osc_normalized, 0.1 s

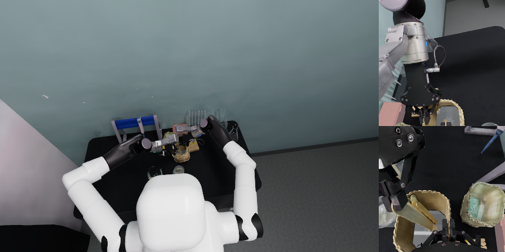R 563 -7 169, 1 69 -73, 99 8 9, 3. L 493 16 227, 30 -68 -67, -95 -14 -28, 1. Camera -111 -24 1213, 62 -4 -79, -8 -100 -1

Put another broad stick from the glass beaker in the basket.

[0.000, 0.000, 0.000, 0.000, 0.000, 0.000, 1.00, 0.009, -0.005, -0.038, 0.000, 0.000, 0.000, 1.00]
